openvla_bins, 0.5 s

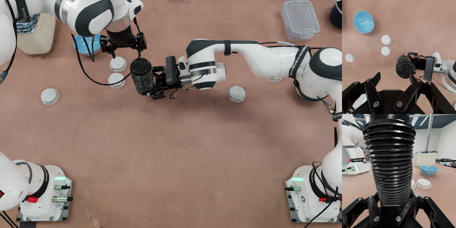R -124 -127 1074, -96 11 25, -1 -93 37, 84. L -158 -210 889, 2 35 94, 100 -7 1, 88. Camera 1034, -1 -36 -93

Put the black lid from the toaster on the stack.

128 128 128 128 128 128 210 104 126 122 128 128 128 254
